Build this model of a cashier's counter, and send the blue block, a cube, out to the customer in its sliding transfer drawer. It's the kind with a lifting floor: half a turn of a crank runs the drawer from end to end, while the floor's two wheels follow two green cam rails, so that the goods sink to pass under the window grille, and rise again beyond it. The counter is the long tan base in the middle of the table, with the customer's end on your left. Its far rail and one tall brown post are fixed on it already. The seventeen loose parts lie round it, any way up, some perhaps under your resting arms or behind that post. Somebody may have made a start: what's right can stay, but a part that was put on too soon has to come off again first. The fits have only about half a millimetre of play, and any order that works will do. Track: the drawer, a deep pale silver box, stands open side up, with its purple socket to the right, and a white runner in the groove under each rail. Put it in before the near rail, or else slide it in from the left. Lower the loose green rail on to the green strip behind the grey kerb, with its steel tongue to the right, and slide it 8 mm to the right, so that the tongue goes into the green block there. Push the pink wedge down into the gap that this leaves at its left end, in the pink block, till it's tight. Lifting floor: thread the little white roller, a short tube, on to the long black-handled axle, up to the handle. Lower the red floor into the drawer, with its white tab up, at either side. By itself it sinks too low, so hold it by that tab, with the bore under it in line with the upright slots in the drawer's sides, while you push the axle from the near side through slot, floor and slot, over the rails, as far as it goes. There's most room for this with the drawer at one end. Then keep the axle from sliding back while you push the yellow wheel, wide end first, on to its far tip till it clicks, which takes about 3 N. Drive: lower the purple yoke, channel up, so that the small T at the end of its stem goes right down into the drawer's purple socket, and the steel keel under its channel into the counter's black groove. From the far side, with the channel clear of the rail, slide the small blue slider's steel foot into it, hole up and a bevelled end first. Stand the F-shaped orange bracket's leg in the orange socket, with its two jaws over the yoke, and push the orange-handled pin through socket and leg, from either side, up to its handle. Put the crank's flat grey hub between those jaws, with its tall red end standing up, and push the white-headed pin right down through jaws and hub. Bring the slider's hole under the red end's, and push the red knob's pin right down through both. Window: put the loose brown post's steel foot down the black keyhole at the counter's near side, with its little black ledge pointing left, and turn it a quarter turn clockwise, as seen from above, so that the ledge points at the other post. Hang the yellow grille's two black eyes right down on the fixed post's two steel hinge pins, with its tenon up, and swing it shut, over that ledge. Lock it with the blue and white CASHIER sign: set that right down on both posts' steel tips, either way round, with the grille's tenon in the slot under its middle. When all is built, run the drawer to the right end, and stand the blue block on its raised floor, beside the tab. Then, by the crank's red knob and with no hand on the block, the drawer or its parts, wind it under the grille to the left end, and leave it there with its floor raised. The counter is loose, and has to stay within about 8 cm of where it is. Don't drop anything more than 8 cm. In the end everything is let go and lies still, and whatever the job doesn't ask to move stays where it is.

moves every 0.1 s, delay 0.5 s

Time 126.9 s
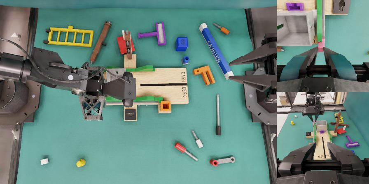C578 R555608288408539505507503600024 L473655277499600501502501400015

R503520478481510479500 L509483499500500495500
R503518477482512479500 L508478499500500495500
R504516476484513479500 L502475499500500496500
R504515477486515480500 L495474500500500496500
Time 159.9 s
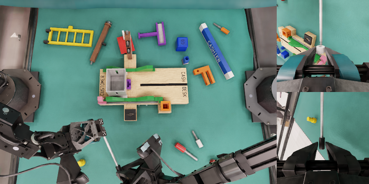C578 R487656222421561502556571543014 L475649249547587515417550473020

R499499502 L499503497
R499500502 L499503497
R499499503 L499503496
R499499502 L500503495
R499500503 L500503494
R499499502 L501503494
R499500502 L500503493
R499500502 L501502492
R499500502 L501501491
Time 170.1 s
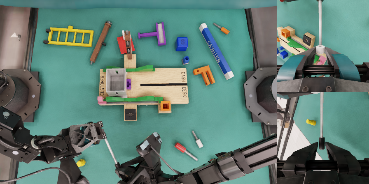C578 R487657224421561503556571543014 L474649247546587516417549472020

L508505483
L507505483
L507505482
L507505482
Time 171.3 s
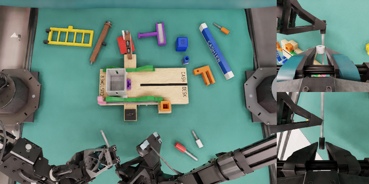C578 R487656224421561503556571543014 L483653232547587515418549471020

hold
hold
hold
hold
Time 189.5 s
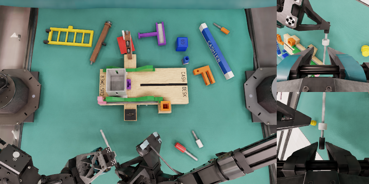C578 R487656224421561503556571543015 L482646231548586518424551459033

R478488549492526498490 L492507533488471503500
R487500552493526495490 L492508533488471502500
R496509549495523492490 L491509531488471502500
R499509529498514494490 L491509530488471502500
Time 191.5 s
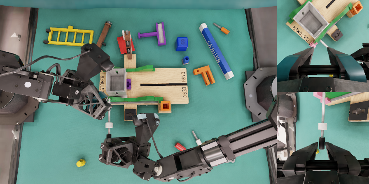C578 R480651245431567528570571505015 L477640278532594508575480436033

L497512523487471500500
L497513523487471500500
L497514523487471500500
L497515524487471501500
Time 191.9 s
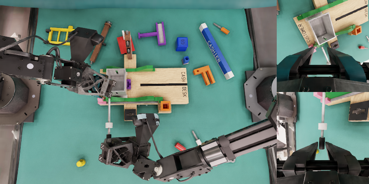C578 R480652245431567528570571505015 L477640286533594505591470472033

L498516523486471501500
L499515525486471500500
L500514525486471500500
L501513526487471499500
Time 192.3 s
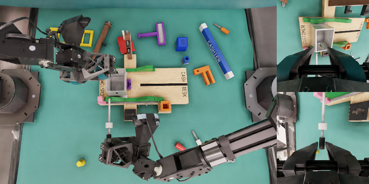C578 R480652245431567528570571505015 L478639294537593503592463512033

L503513527487471499500
L503513528486471498500
L503513529486471498500
L502514531486471498500
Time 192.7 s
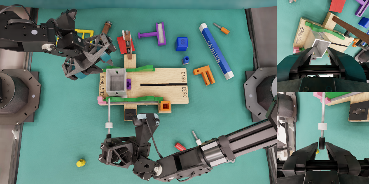C578 R480652245431567528570571505015 L478640303540592503577465554033

L502515531486471498500
L501516533486470497500
L501517533486470497500
L500522534485471497500
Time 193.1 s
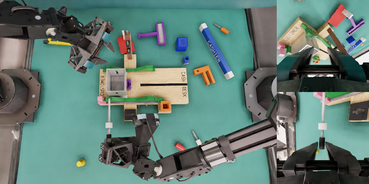C578 R480652245431567528570571505015 L479641312544590504549472582033

L500525534485471498500
L500521532487473496500
L501515529490475494500
L500511518493485496500
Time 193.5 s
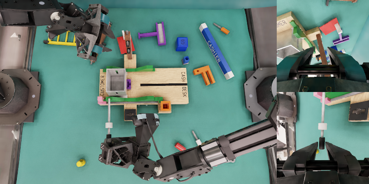C578 R480652245431567528570571505014 L480643322547588507519482597033

L499512509496493500500
L498512502497498502500
L498512500497499502500
L498512500497499502500
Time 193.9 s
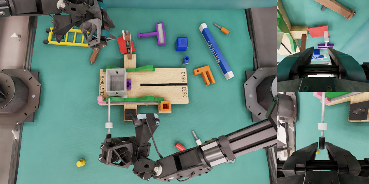C578 R480652245431567528570571505014 L481646332550586511484496599033

L497512500497499502500
L497509500
L498505500
L499504499
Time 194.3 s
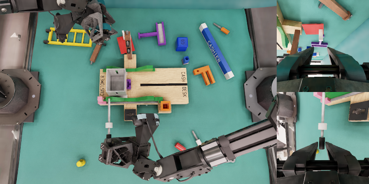C578 R480652245431567528570571505014 L482646336552584514475499597033

L498504499
L499502499
L499501499
hold
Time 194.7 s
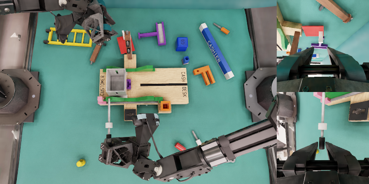C578 R480652245431567528570571505014 L482648336551585513474501597033

L506516501499500502495
L513532503497501504495
L516529503498501502500
L518517502
L516510501
L514508499
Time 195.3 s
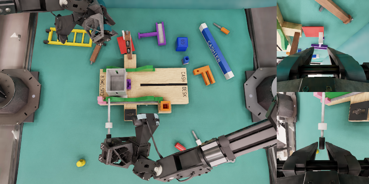C578 R480652245431567528570571505014 L481650336550586512474501597032

L513505499501501497500
L512502499502501497500
L510499499502501497500
L509497498502501498500
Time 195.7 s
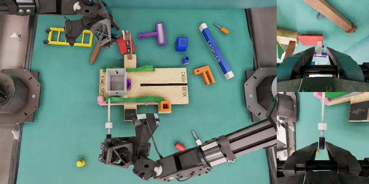C578 R480652245431567528570571505014 L484660337547588510474503596029

L508496497
L507496497
L506496498
L505496498
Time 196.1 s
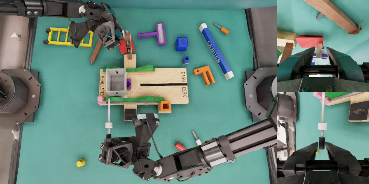C578 R480652245431567528570571505014 L487663338548587510473503596029

L506495498
L505496498
L503497498
hold
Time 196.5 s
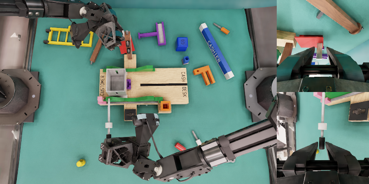C578 R480652245431567528570571505014 L487663338549587511474503596029

hold
hold
L500499500500500500471
L500498500500500499471
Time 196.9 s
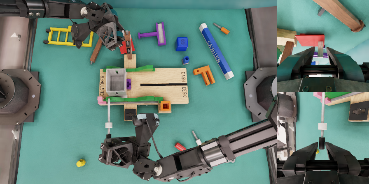C578 R480652245431567528570571505014 L489662337549586511474502597029

L500499500500500500485
L500499500500501500487
L500499500500501500487
L500499501500500500487
L500498501
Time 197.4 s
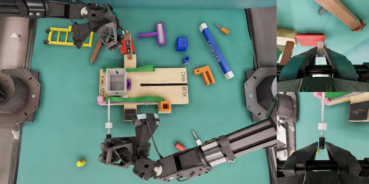C578 R480652245431567528570571505014 L489662337549586511474502597014

hold
hold
hold
hold
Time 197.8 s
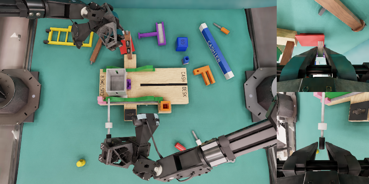C578 R480652245431567528570571505014 L489662337549586511475502597013

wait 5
L493487502499497498490
L485475503499493497490
L472474509497485496490
L460482513494479497490
L460477497497488499490
L463471479500500502490
L471467461504512505490
L476470453506518507490
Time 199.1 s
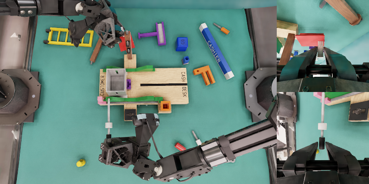C578 R480652245431567528570571505014 L488655338552584513470504595013

L484470448507521506490
L488469448507522505490
L501484449502520505490
L512502449497518507490
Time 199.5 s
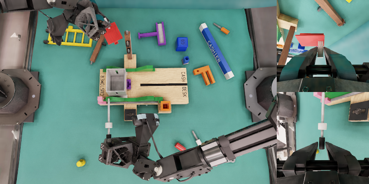C578 R480652245431567528570571505014 L475643337553583519460505591013

L525514450494513506490
L533520451493509505490
L531520460496505502490
L526517468499504500490
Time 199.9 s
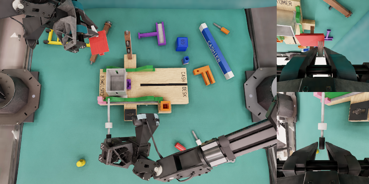C578 R480652245431567528570571505014 L471629320554583513482496598013

L516512484
L508510494
L504508499
L503507501
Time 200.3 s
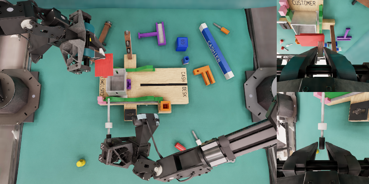C578 R480652245431567528570571505014 L478630303551586501496501600013

L503507501
L503507501
L501506500
L501503500
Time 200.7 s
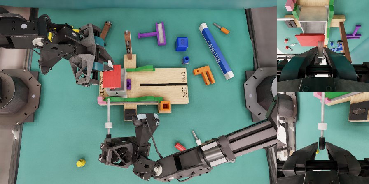C578 R480652245431567528570571505014 L483632297553585500499501600013

hold
hold
hold
hold
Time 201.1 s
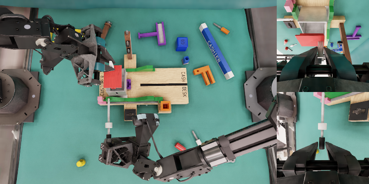C578 R480652245431567528570571505014 L483634297552586499499501600013

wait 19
L500501502
L500503504
L500503503
L499503502
L498502502
L498503502
L498502502
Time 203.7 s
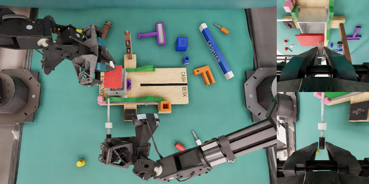C578 R480652245431567528570571505014 L483634297551586499499501600013

L498502503
L498503502
L498502502
L498502501
L498503500
hold
L499502499
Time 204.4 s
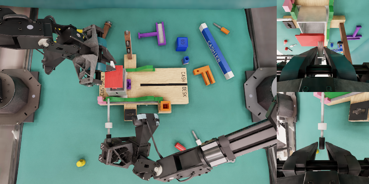C578 R480652245431567528570571505014 L484634297552586499499501600013

hold
hold
hold
L499507499499499501490
L497513499
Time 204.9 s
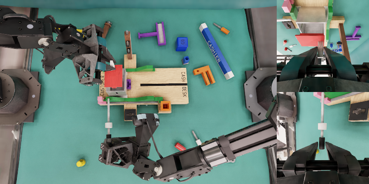C578 R480652245431567528570571505014 L483634298552586500499501600013

L498514500
L499510500
L500509500
L500508501
L500509500
L500510500
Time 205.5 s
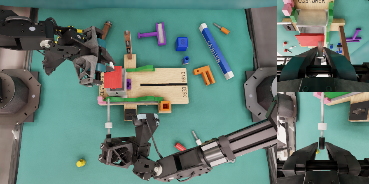C578 R480652245431567528570571505014 L483637297551586499499502600013

L501507501
L502505501
L502504500
L500504501
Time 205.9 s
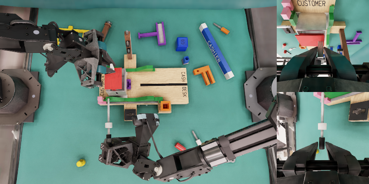C578 R480652245431567528570571505014 L482640297551586499498502600013

L500504500
L500504500
L500504500
L500504500
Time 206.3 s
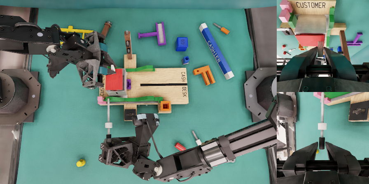C578 R480652245431567528570571505014 L483643297551586499498502600013

L500504500
L500504501500501500490
L499503500
L499502500
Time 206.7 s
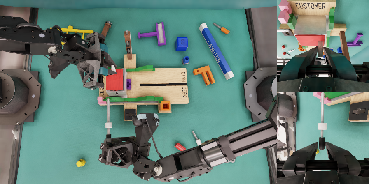C578 R480652245431567528570571505014 L483644298551586499498502600013

L498502500
hold
L498502501
hold
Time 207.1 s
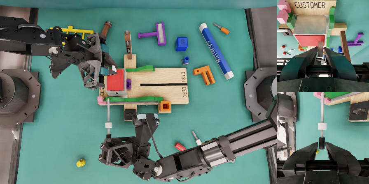C578 R480652245431567528570571505014 L484644298552586499499502600013

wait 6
L497501499
L494503499
L491502499
L488502499
L487502499
L490497499
L495495500
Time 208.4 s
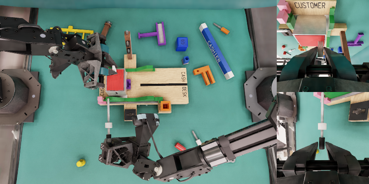C578 R480652245431567528570571505014 L483644298552585499499502600013

L497495500
L501495500
L502495499
L502495498
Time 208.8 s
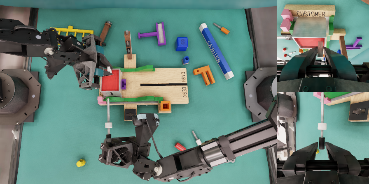C578 R480652245431567528570571505014 L479647298550586499499502600013

L502496498
L502495499
L502495498
L502495498
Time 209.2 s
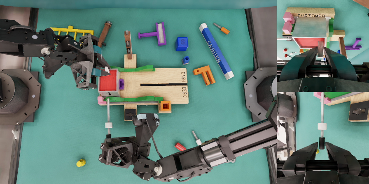C578 R480652245431567528570571505014 L477646297550586499499502600013

L502496499
L502497499
L502498499
L502499499
L502498499
L502498500
hold
L502499500
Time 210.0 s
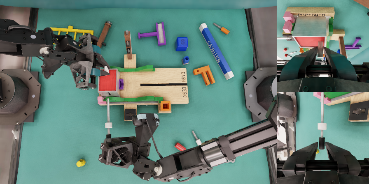C578 R480652245431567528570571505014 L477646297551586499499502600013

L501498500
hold
hold
hold
hold
L501499499504501501490
L502497498508500501490
L501498499507501500490
L501499499504502500490
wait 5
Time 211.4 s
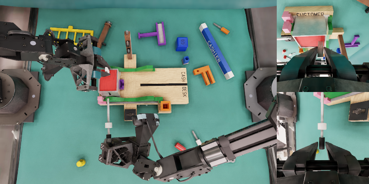C578 R480652245431567528570571505014 L478645297550586504499496600013

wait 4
R498499502500501500490
R495499504499503501490
R496499508499504500490
R498501511499505499490
R498501511499504500490
R498500512
R498500511
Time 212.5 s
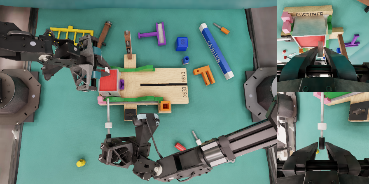C578 R480651246431567528570571505014 L478645297550586505500495600013

R498501510
R500500510
R501501510
R500500511
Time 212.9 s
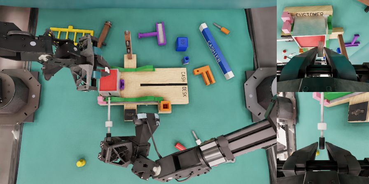C578 R480651247432567529571571503014 L478645297550586505500495600013

R500499511
R500498511
R501498511
R501497510
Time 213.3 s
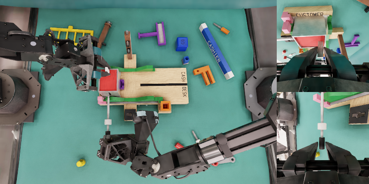C578 R479652248432567530570571502014 L478645297550586505500495600013

R500496511
R500494510
R499493510
R499493509
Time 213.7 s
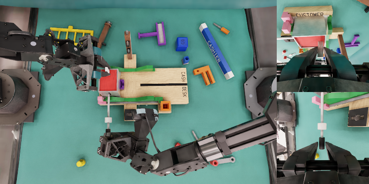C578 R479653250432567530571571502014 L478645297550586505500495600013

R500493507
R500493507
R500491505
R500492506
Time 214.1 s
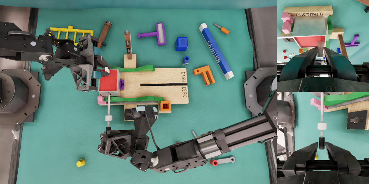C578 R479654251433567530571570502014 L478645297550586505500495600013

R500492506
R500494505
R499496503
R499496503
R499497502
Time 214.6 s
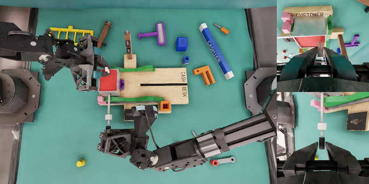C578 R479653252433567530571570502014 L478645297550586505500495600013

R499498503
R499499503
R499499502
R500499502
R499499502
R499499502
R499500503
R500499502
hold
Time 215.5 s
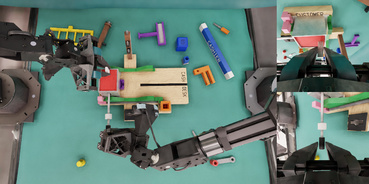C578 R479652252432567530571571501014 L478645297550586505500495600013

R500500502
R500499502
hold
R500500504
R500500506501501500490
R499500508
R499500509
R500502506501500500490
R499500507
R499500510
R498500512501502500490
R498500512
R497500510
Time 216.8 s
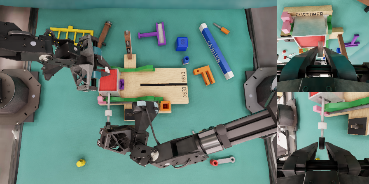C578 R479652255432567531571571501014 L478645297550586505500495600013

R497500512
R497501511
R497500512
R497500512
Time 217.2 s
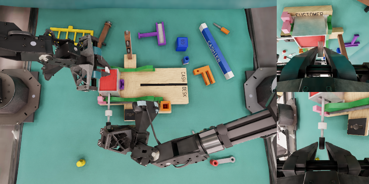C578 R479652255432567531571571502014 L478645297550586505500495600013

R497500510
R497500510
R498500512
R497500512
R497501511
R497501511
R498501511
R497501512
R497500511
R497500512
R497500511
R497501507
R496502504502502500490
R496502502503502500490
R495503500503502500490
R496504499503502500490
R498505496
R498505497
R498506497
R497506498
R497507501
